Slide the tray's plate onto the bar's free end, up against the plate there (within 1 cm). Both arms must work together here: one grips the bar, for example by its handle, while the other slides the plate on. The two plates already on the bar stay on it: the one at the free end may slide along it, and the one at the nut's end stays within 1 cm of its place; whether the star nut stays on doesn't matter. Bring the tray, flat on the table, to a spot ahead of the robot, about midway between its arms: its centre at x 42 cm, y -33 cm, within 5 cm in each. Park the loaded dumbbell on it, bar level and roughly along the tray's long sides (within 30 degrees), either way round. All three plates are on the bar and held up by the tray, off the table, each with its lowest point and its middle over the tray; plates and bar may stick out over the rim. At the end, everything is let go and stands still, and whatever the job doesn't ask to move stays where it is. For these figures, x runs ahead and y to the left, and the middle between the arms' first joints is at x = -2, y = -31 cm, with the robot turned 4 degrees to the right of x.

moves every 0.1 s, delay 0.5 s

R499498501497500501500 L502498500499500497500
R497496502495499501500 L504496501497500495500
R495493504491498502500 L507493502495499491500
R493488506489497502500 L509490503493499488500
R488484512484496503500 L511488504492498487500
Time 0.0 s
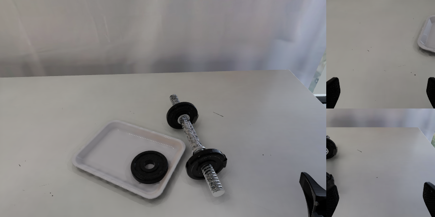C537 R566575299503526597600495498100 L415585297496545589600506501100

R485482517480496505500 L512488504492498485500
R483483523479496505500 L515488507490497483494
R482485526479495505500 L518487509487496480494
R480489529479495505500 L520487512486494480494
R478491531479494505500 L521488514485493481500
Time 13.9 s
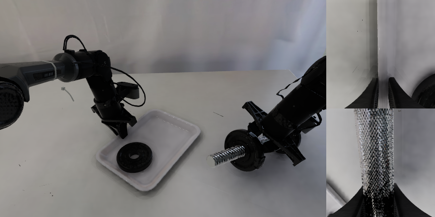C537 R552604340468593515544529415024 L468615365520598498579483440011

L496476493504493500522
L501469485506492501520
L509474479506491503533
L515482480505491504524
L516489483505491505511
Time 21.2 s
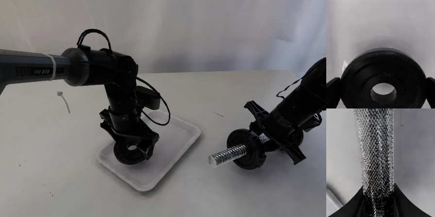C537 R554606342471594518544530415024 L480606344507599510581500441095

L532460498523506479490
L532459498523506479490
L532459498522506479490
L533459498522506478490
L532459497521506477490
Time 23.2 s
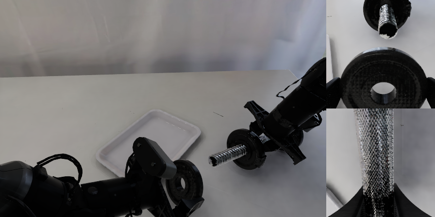C537 R554606342471594518544530415024 L510599315576546547553500415095

L511473508508500488490
L511473508508500488490
L511470508508500489490
L512468509507499489490
L512466509508499489490
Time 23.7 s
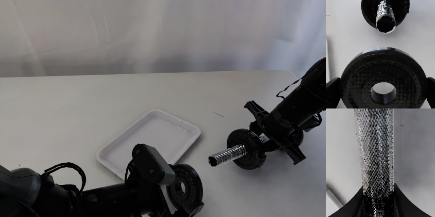C537 R554606342471594518544530415024 L510602314576544547552500415095

L512466509508500489490
L512466509508500489490
L512466510507499488490
L511468509507499489490
L509473508506499491490
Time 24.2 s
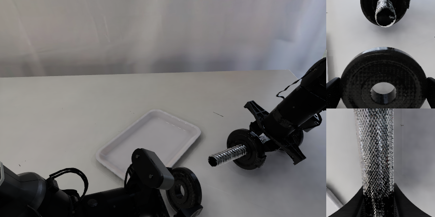C537 R554606342471594518544530415024 L510604314577544547552500415095

L506481505504500494490
L503491503502500497490
hold
hold
L500502499
L506498502
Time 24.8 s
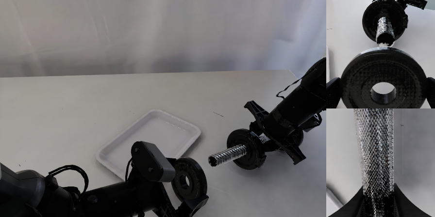C537 R554606342471594518544530415024 L512597316580535549552500415095

L511494506
L520488511499501501490
L526485513
L525490513
L522495511
L517503508
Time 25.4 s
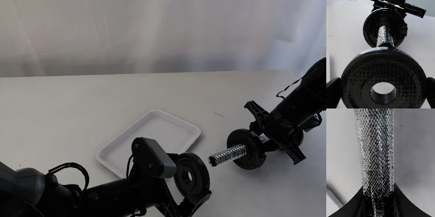C537 R554606342471594518544530415024 L514595317581532550552500415095

L514509505498501503490
L512512503498501503490
R496499498 L511511503
R494498497 L510510502500501500490
R493497496499499502490 L508510501
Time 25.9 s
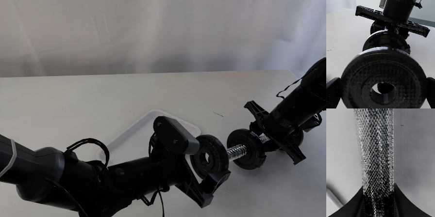C537 R554606342471594518544530415024 L523589323581531550552500415095

R492497495498498502490 L507509502
R492498496498498502490 L507505502501501498490
R494498497 L508503503502501496490
R496498498 L509503504502501496490
R497498499 L509503504502500496490
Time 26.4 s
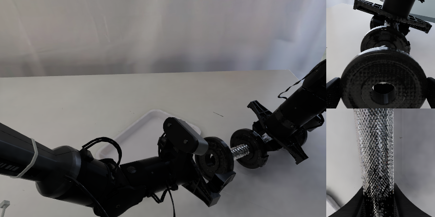C537 R557606343473594520543530415024 L526593324580534549552500415095

R498498499 L509503504502500496490
L508503504502500496490
L508503504502500496490
L506503503
R501499502 L504502502
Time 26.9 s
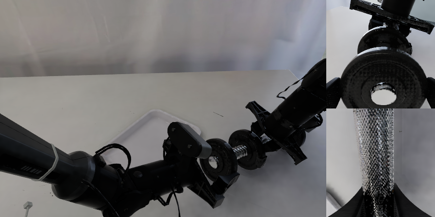C537 R555606342472594518543530415025 L529595326582530549552500414095

R501499502 L502502501
R501499502 L501502501
L501502500
R501499502 L501502500
hold
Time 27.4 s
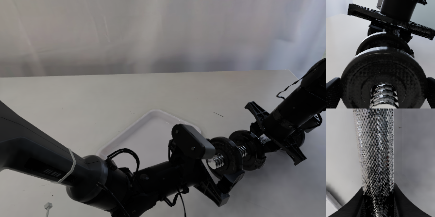C537 R555606342471594517543529415025 L532595327583524550551500414095

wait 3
L502502501
L504503503
L508504505
L511504507
L508504505499500501514
L503504503499500501506
L500503501499500501505
